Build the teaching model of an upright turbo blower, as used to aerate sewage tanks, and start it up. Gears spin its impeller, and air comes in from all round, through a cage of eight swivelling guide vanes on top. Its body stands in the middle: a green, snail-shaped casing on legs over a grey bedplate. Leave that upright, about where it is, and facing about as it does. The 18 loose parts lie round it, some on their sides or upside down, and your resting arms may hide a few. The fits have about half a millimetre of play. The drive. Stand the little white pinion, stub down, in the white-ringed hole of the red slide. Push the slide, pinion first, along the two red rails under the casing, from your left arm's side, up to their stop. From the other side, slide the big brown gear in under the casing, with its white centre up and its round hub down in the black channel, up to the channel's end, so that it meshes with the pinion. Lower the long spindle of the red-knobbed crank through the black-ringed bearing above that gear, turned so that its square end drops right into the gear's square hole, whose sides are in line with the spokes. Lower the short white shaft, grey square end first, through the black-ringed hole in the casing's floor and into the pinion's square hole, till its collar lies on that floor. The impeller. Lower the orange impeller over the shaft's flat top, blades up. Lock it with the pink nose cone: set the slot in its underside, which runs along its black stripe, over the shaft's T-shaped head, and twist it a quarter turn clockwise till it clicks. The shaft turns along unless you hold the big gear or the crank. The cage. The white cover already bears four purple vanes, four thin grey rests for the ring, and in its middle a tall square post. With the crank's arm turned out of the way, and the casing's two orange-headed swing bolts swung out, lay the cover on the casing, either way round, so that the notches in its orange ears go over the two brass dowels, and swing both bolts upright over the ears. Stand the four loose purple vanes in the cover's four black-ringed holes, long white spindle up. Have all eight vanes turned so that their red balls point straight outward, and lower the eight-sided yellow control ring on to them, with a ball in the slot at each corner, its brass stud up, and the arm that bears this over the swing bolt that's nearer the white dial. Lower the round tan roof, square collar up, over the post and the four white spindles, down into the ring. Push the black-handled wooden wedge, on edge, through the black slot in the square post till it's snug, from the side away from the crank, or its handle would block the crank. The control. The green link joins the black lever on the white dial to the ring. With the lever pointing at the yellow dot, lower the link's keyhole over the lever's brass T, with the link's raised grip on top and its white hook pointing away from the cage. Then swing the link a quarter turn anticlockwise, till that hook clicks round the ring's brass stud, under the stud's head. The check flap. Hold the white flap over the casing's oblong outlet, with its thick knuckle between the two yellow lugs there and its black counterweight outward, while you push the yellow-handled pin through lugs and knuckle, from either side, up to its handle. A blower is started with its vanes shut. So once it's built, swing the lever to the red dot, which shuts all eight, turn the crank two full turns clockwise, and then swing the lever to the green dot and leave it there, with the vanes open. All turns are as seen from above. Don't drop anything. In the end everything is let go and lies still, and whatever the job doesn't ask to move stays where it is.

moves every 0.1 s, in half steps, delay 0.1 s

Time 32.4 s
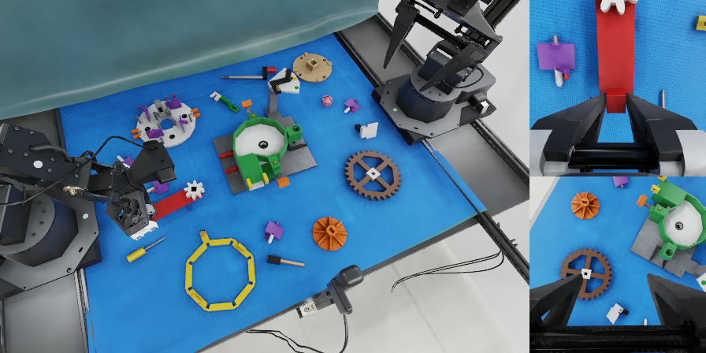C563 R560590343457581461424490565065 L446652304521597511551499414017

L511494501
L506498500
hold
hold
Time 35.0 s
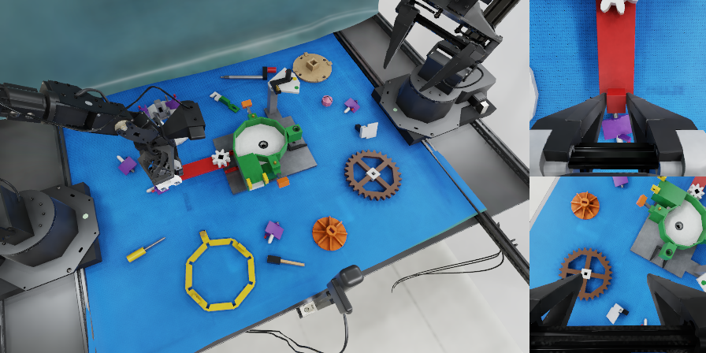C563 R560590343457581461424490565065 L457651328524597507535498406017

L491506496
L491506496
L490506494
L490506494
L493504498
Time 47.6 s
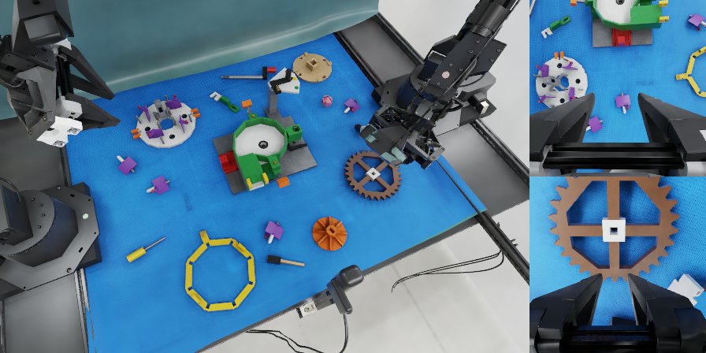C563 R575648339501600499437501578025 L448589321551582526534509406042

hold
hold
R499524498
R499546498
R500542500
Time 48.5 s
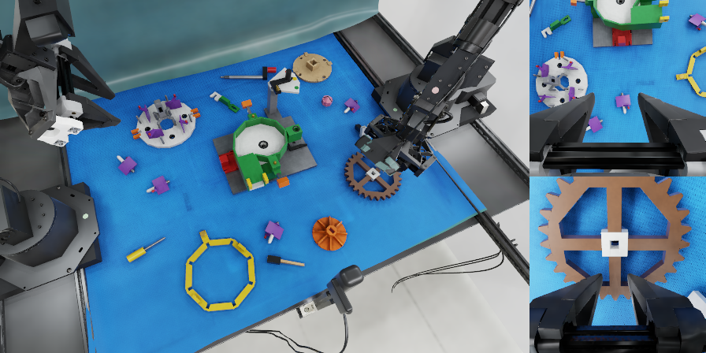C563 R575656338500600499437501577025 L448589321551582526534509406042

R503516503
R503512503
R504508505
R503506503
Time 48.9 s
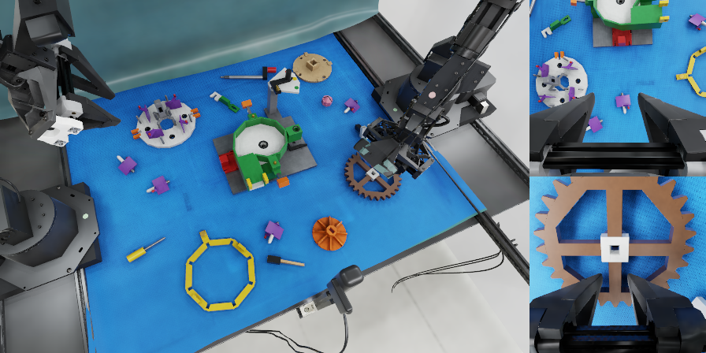C563 R575658338500600499437501577025 L448589321551582526534509406042

R504504505
R504504505
R503504503
R501504502502500499475
R501502502502500499475
R501502502500500500487
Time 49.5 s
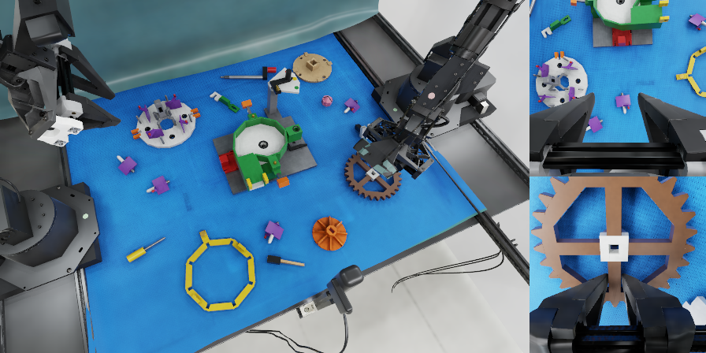C563 R575659339501600499437501577012 L448589321551582526534509406042

R501500502500500500489
R501500502500498500489
R500500500500498500489
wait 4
R500488500
R500476500
R500466500
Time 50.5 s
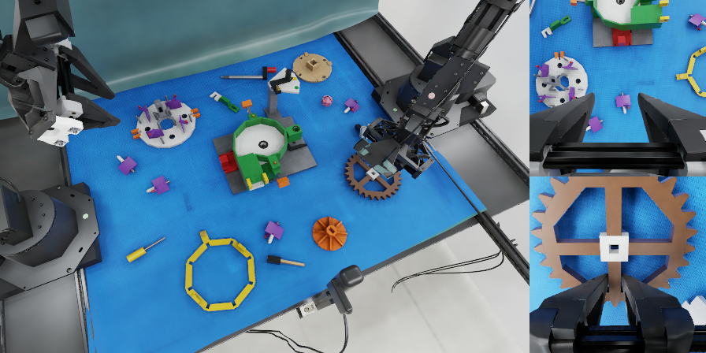C563 R576658339501600500436501577012 L448589321551582526534509406042

R496460495
R493468491
R491478488
R490486486
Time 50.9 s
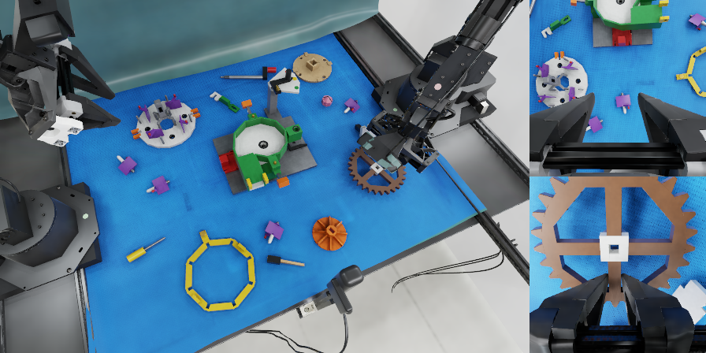C563 R577655341502600501436500577012 L448589321551582526534509406042

R490488486
R490488486
R493492489
R496496495
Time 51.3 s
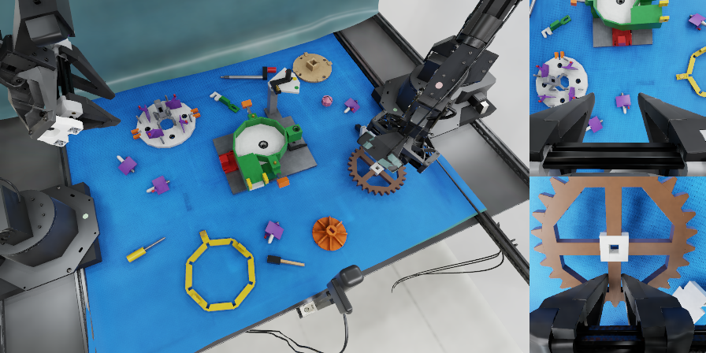C563 R576653340501600500436501577012 L448589321551582526534509406042

R497498497
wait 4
R489482505500512500490
R480466510500524500490
R467462515500538500490
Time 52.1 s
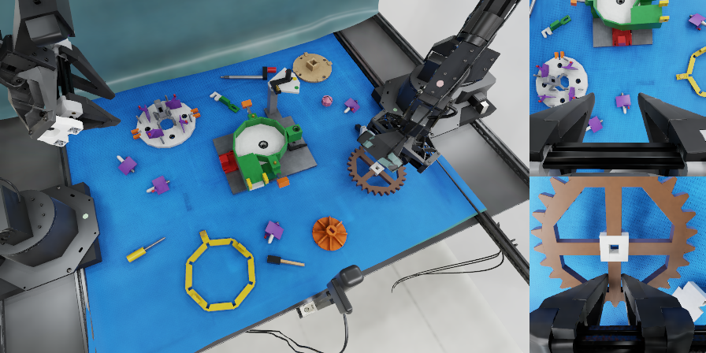C563 R575651339501600499438501579012 L448589321551582526534509406042

R462468521500544500490
R461476523500546500490
R462480527500546500490
R462484529500546500490
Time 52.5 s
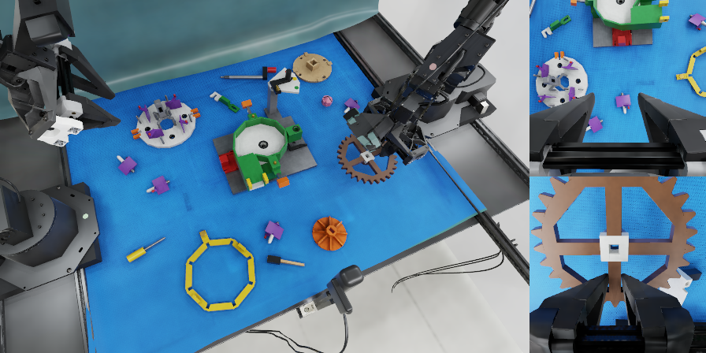C563 R569646343501600499460501592012 L448589321551582526534509406042

R462486529500546500490
R462488529500548500490
R465490530500548500490
R466492534500546500490
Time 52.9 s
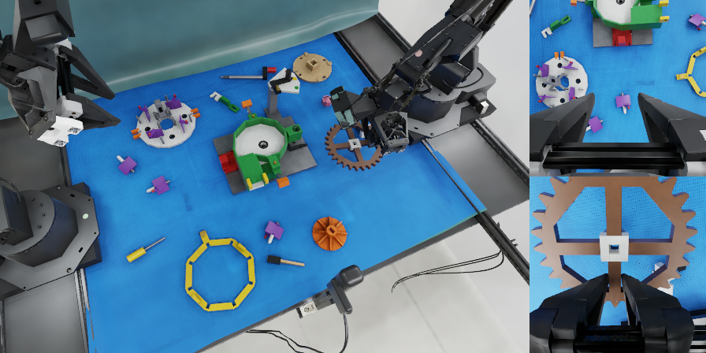C563 R564644348500600499486501599012 L448589321551582526534509406042

R468494534500546500490
R468498536500546500490
R468500536500546500490
R469506538499546498490
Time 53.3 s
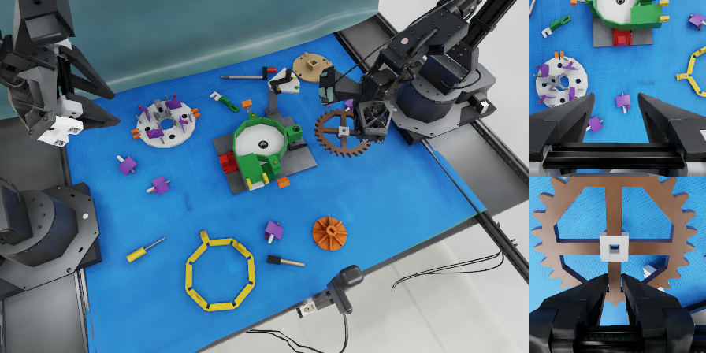C563 R559643354499600499514501599012 L448589321551582526534509406042

R469510540499548498490
R475522538499542498490
R480530532499536498490
R488530524501526498490
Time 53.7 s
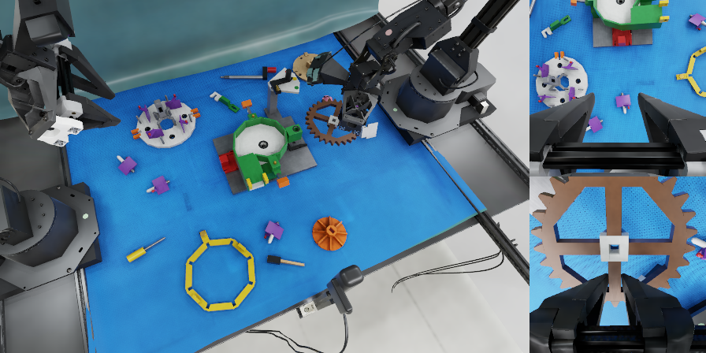C563 R554644360499600498539502592012 L448589321551582526534509406042

R498532517501516498490
R507532511501508498490
R508532508501504496490
R511528509503504495490
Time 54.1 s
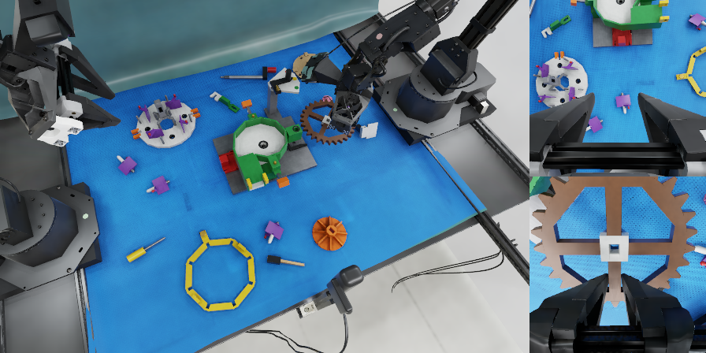C563 R552648361497600497546504589012 L448589321551582526534509406042

R511526509503504495490
R511526509
R511528509
R511524509
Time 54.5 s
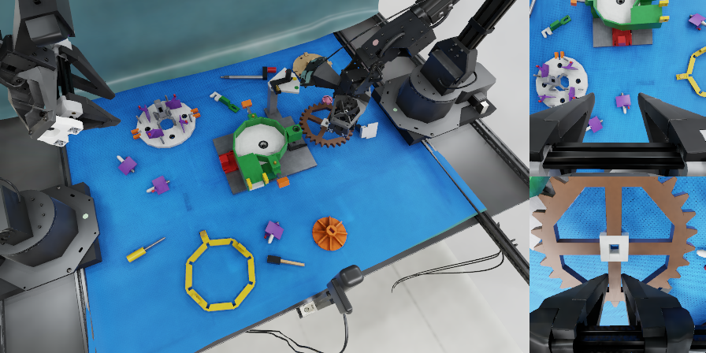C563 R552651361497600498546503589012 L448589321551582526534509406042

R511518509
R513514509
R513512509
R513512509
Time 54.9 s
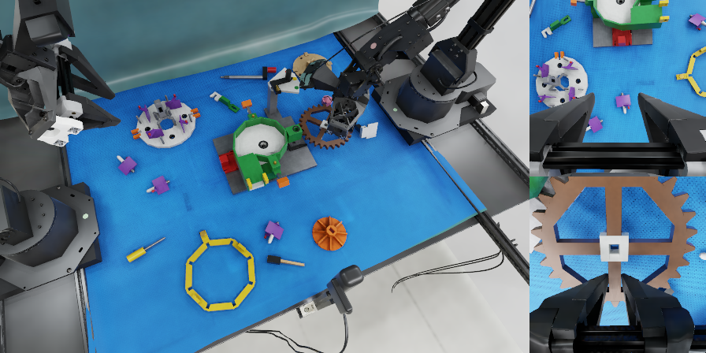C563 R552652361497600498546503588012 L448589321551582526534509406042

R513510509
R510508508
R505504505
R505504503
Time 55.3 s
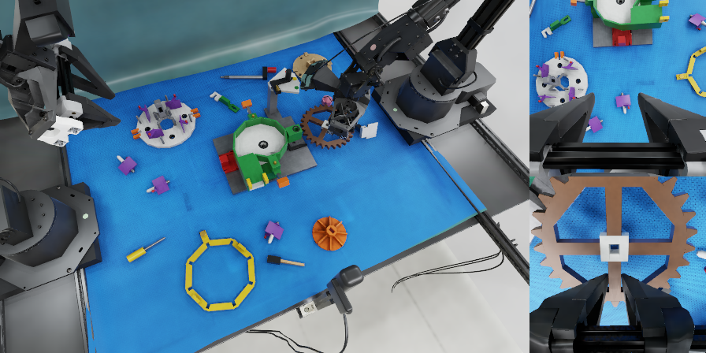C563 R553653362499600499547502588012 L448589321551582526534509406042

hold
hold
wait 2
R495510497
R492520494
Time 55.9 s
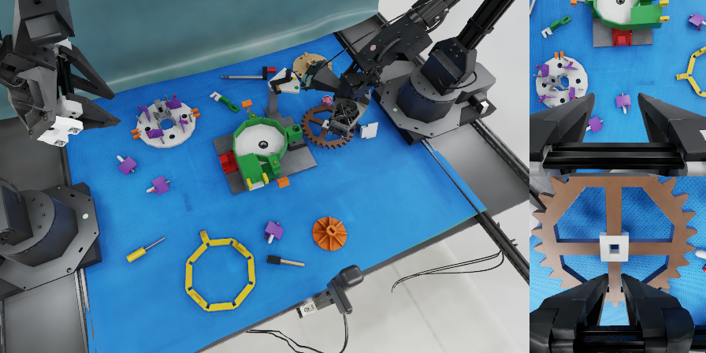C563 R553654362500600499548501588012 L448589321551582526534509406042

R481516491
R474506488
R462498483
R460494482
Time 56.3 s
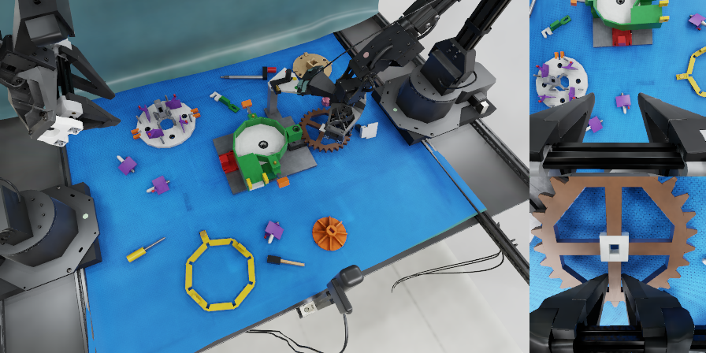C563 R552657362501600499548500588012 L448589321551582526534509406042

R469494486
R472494489
R472494489
R472494487
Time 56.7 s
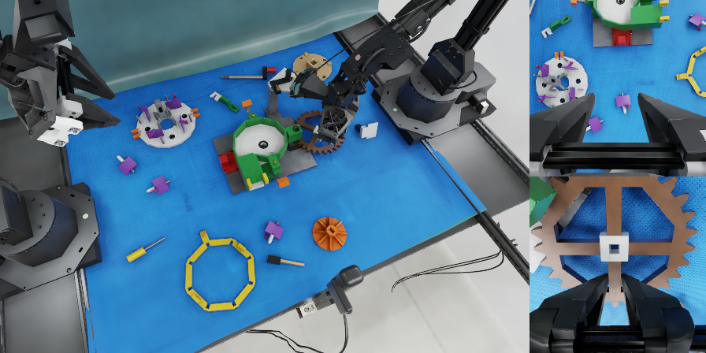C563 R548657360501600499548500588012 L448589321551582526534509406042

R476492490
R476492490
R476494490
R474494488
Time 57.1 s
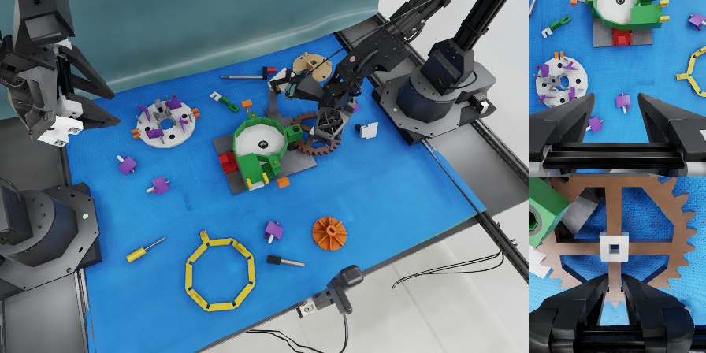C563 R545657359501600499548500588012 L448589321551582526534509406042

R475494490
R481494493
R486492494
R488492493
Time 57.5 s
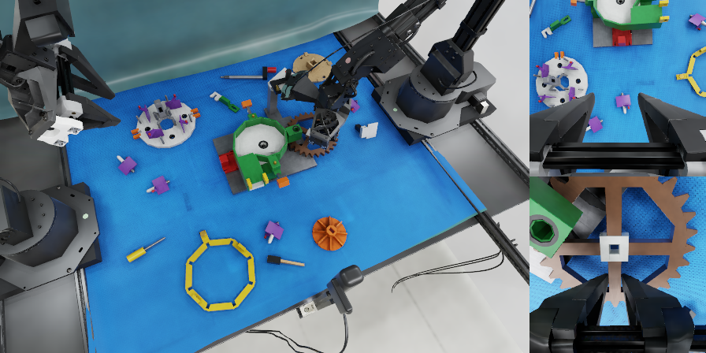C563 R543657358501600499548500588012 L448589321551582526534509406042

R488492495
R490494494
R490492494
R491494496
R495496497
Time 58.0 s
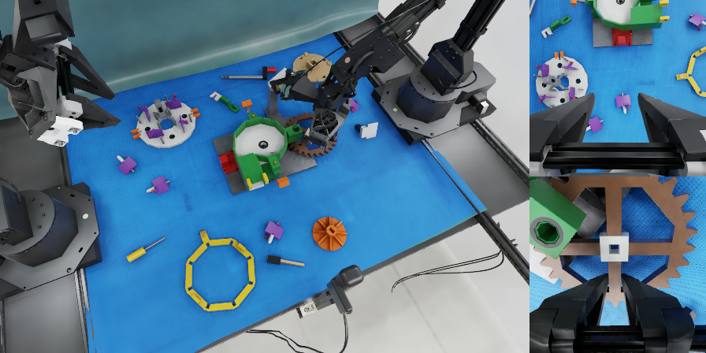C563 R542657358500600499548501588012 L448589321551582526534509406042

R497496497
hold
hold
R495498497
R488498495
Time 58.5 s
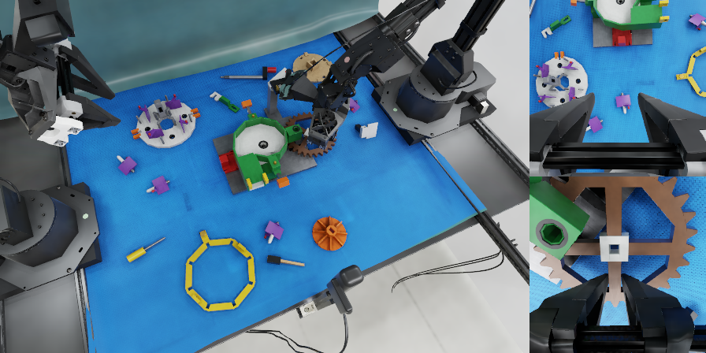C563 R542656358500600499548501588012 L448589321551582526534509406042

R486500494499498498490
R488502493
R483504492
R476504490
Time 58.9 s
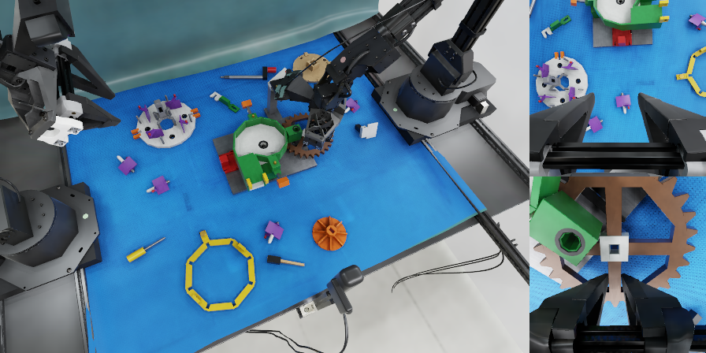C563 R539656357500600499547501588012 L448589321551582526534509406042

R481504493
R483502492
R484502494
R483502492
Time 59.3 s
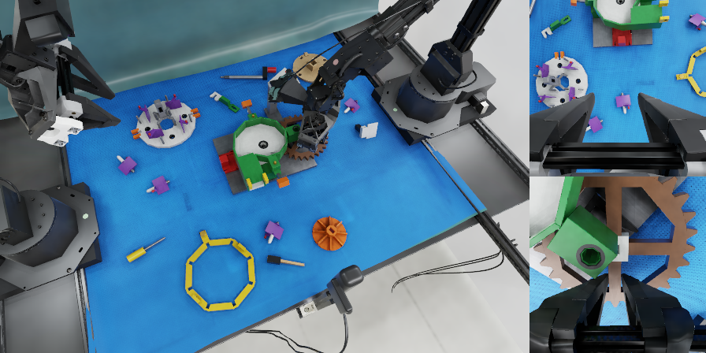C563 R536656355500600499547501588012 L448589321551582526534509406042

R488502495
R488502495
R488502495
R486502494
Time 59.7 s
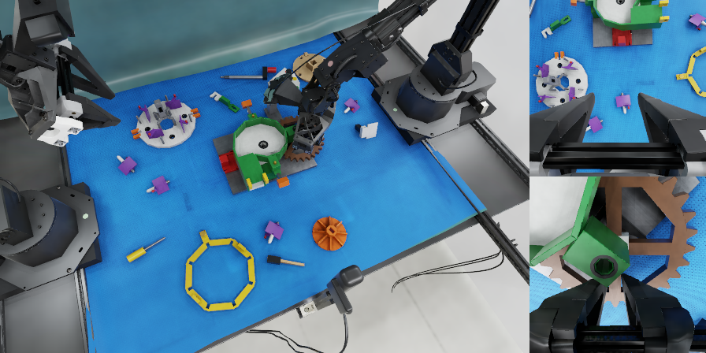C563 R533656354500600499547501588012 L448589321551582526534509406042

R488502495
R493502496
hold
hold
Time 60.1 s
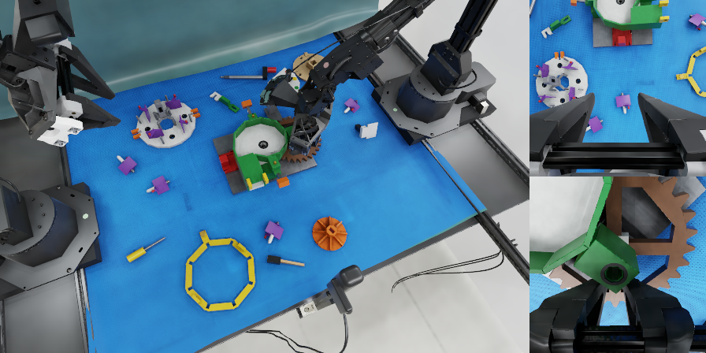C563 R532656354500600499547501588012 L448589321551582526534509406042

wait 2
R499500498500500500514
R498500499500500500511
R498500501500498500509
hold
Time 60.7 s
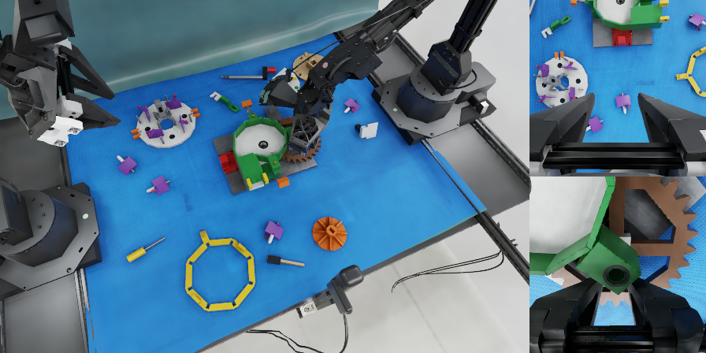C563 R531656354500600499547501588021 L448589321551582526534509406042

hold
hold
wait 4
R502476501 L514480513502502501500
R502452499 L528458526502502506500
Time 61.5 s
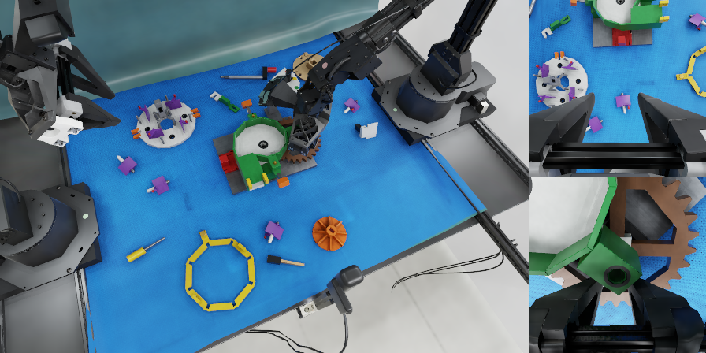C563 R532656354501600499546500589021 L449589321551582526533509406042

R496430499499500504500 L545454542502504508500
R489420497497502511500 L552462554501504510500
R488420495495502514500 L556470559501504510500
R493416498494500516500 L556478561500504508500
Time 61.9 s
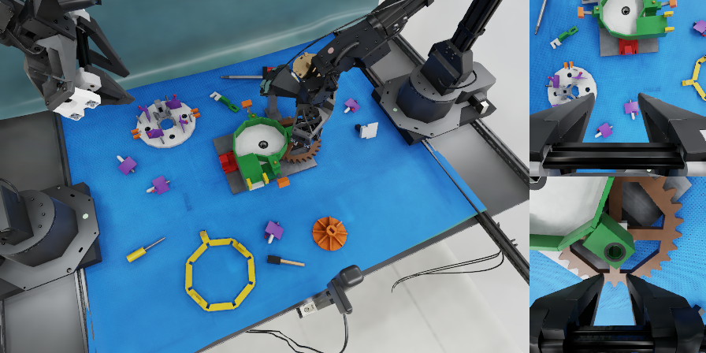C563 R532647354500600499546501589021 L456583328547584525530512405042

R496412499493500519500 L556482561500506508500
R496408499493500519500 L555488564500506508500
R500408500493502519505 L553494566500506506500
R502408501493502521505 L552500567500504506500
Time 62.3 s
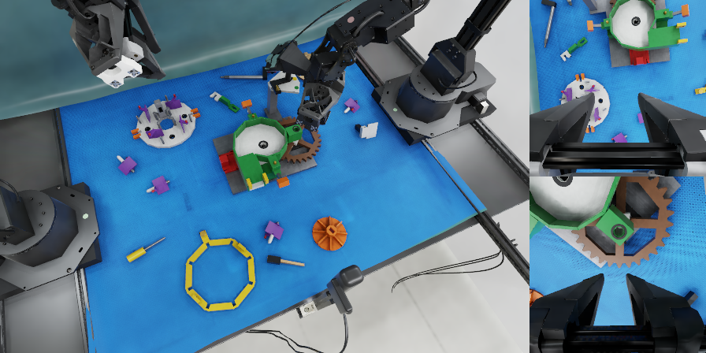C563 R532634354492600495546508588022 L466582338542588523525513404042

R505408503491500521500 L550502567499504504500
R510412506492500523506 L547506566499504504500
R514412506492502523506 L545510566499506504500
R517414508492502523500 L543512565499506504500
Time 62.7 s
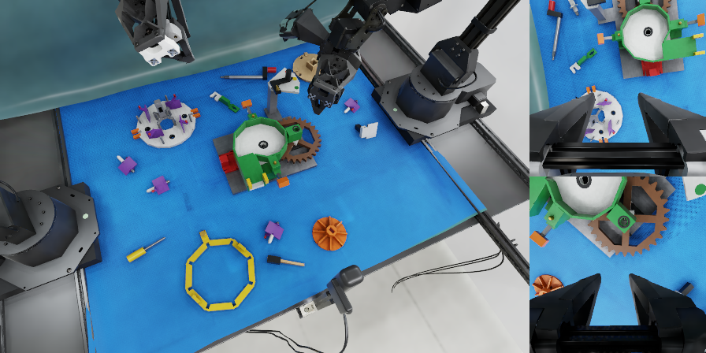C563 R533619354480598491544517588029 L475585350539590521521514403042

R524420510491500521506 L539516566499504504494
R528422511491500521506 L535518567501504502494
R530426512491500521500 L535520567501504502500
R537432515491502521500 L533522566501504502500
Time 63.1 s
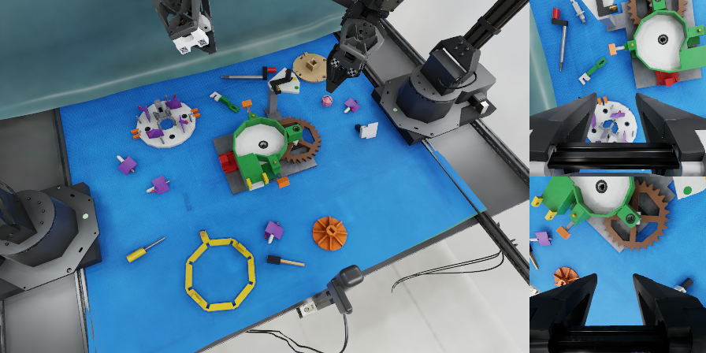C563 R537605356468594486542528587036 L482591361535592518517513402037

R542436517492500523500 L531524566500504500500
R545440519492500523500 L526528563501504502500
R547458520491502521500 L523528562500504500493
R549476520491502521500 L521530563500504500493
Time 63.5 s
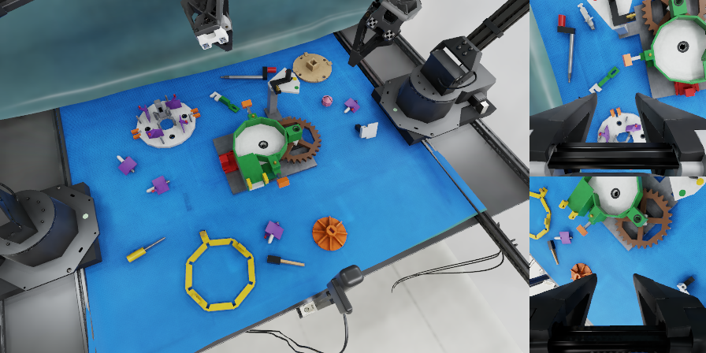C563 R544593359454587480537539585036 L488600372532593516513512402035

R549488520491500521500 L521530561500504500500
R530496512495500514500 L516532560500504500500
R512504505 L516534558500504500500
R500510500 L513534556500504500500
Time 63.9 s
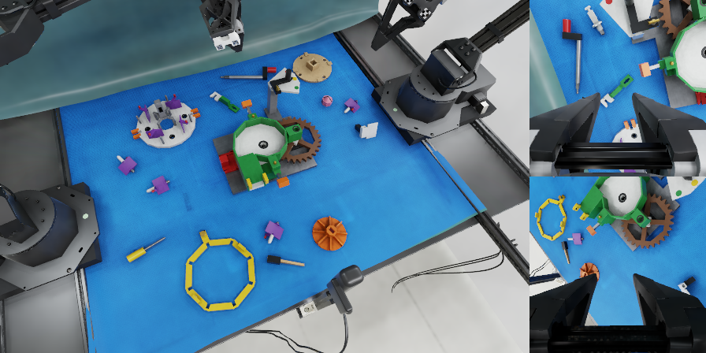C563 R552589362444580477532547583036 L492610383530595513509511401030

R498510499 L509534556499504498494
R495510497 L509536554501504498494
R496508499 L509536554501504498500
R497506497 L506538552501504498500
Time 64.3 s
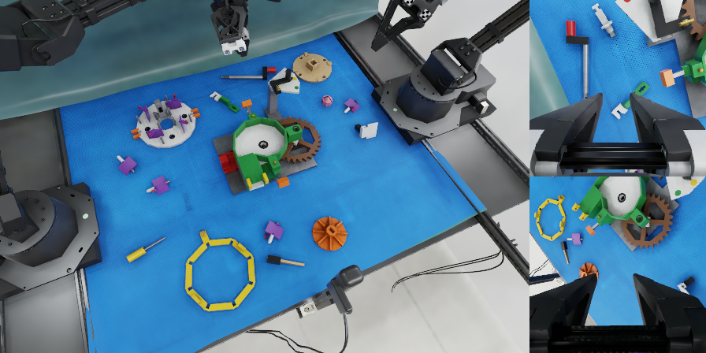C563 R552589362444580477532546583036 L494622392528596510506509401025

R499504498 L504538551501504498500
L503536549501504498500
L503538547
L500540546501502498500
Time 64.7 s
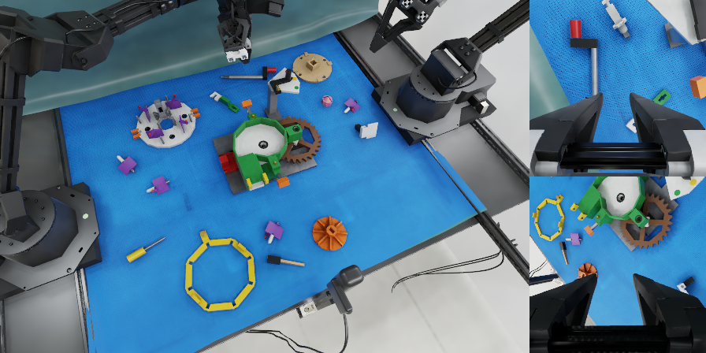C563 R552590362445580477533546583036 L494635400526596508502507400025

L501534541501504498500
L502510531
L502502524
L503498520503500495500
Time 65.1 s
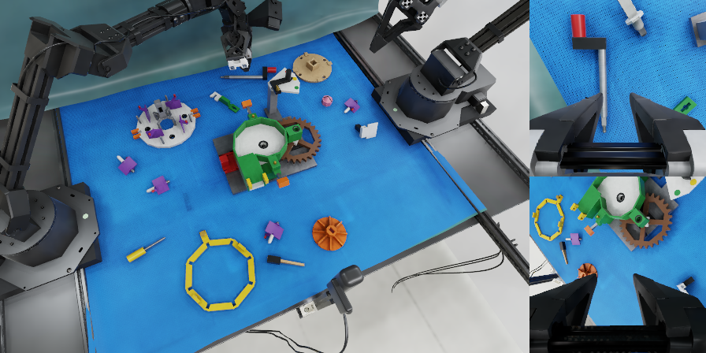C563 R552590362445580477532546583036 L494646405525597506500506400025

L503498518503502495500
L503492518503500495500
L503486518505500495500
L503482518505500495500
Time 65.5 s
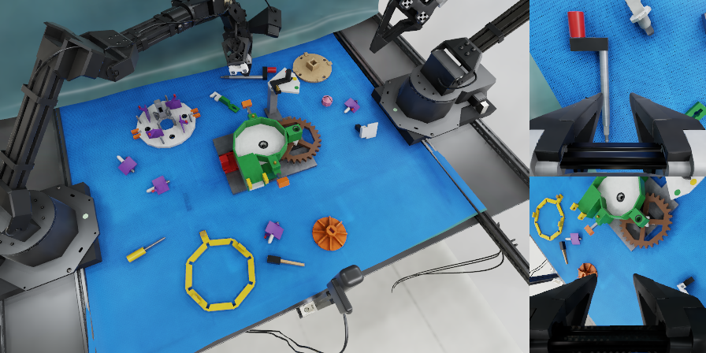C563 R552590362445580477532546583036 L494652407524597504499504400025

L504478515505500495500
L504478515505500495500
L502478516505500495500
L504476515505500495500
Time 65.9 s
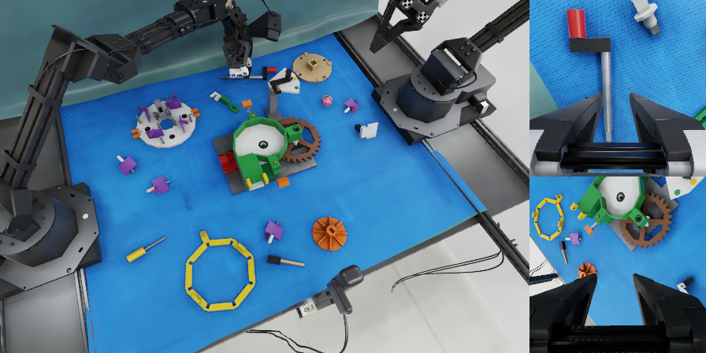C563 R552590362445580477532546583036 L494655408524597504499504400025

L502470516505500495500
L504464514504500493500
L503462510504500493500
L503462510505498495500
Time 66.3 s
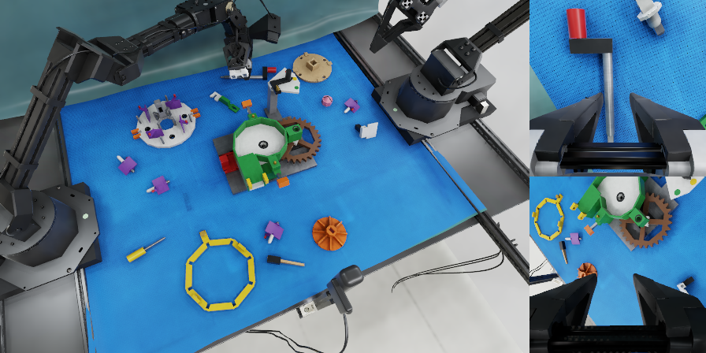C563 R552590362445580477532546583036 L494656409524597504498504400025

L504462507505498495500
L502462508505498495500
L502464508505498495500
L504464505
L501474504
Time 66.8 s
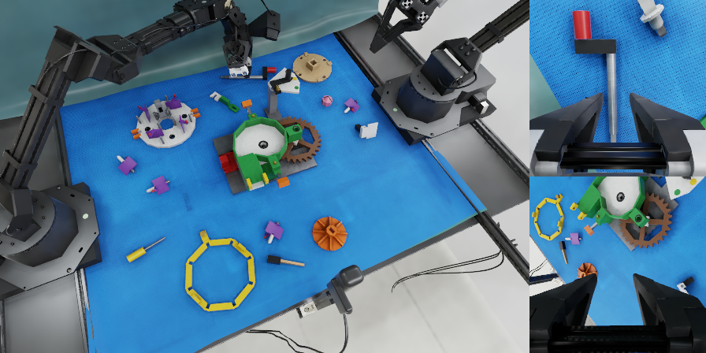C563 R552590362445580477532546583036 L494654409526596505499505400025

L501488502
hold
hold
hold
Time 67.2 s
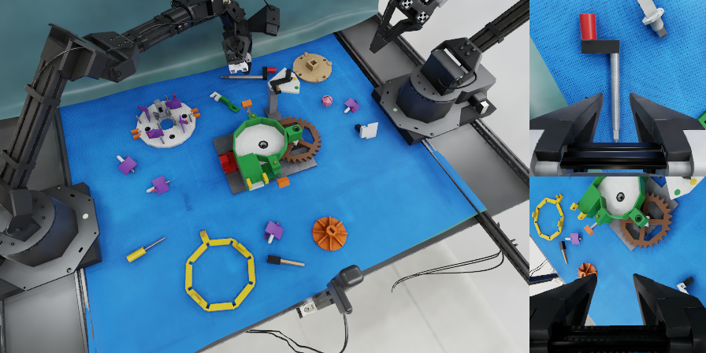C563 R552590362445580477532546583036 L494652410527596506499507400025

L509520502
L514540505501500502500
L514540505
L515550500
L515552500
L512546497
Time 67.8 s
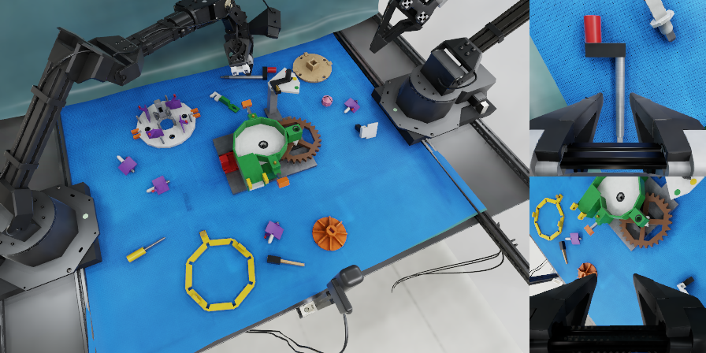C563 R552590362445580477532546583036 L495655411527596507500507400025

L511536493
L511528493
L509530493
L509526493
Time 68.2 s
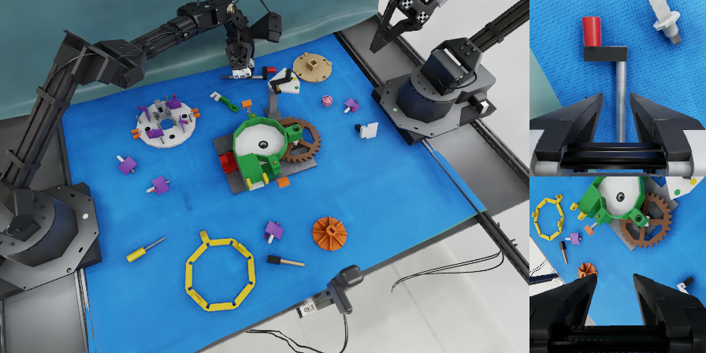C563 R552590362445580477532546583036 L496658412527596507500508400025

L509522493
L508522492
L508522492
L506518492
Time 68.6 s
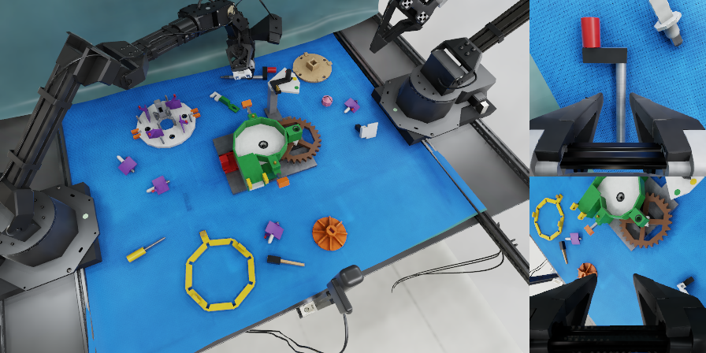C563 R552590362445580477532546583036 L496659412527596507500507400025

L505510495498502501475
L502504499500500500475
L500502500500500500488
L498502501500500500492
